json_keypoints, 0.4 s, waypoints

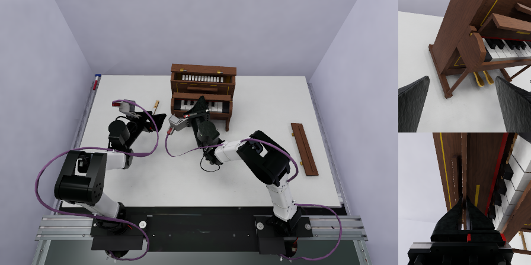R 447 8 212, 95 28 12, 13 -2 -99, 5. L 403 188 169, 88 -48 2, -44 -79 44, 81. Camera -159 19 971, 51 -1 -86, 1 -100 1
{"right": {"points": [332.3, -25.4, 196.7, 445.0, 7.9, 223.9, 448.3, 7.5, 199.3]}, "left": {"points": [297.6, 245.3, 166.6, 381.2, 148.7, 191.3, 425.1, 227.7, 147.2]}}

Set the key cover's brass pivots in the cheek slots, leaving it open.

{"right": {"points": [335.4, -25.7, 208.0, 450.2, 7.5, 222.9, 451.0, 7.6, 202.9]}, "left": {"points": [297.6, 245.3, 166.8, 381.1, 148.5, 191.5, 425.2, 227.9, 147.3]}}
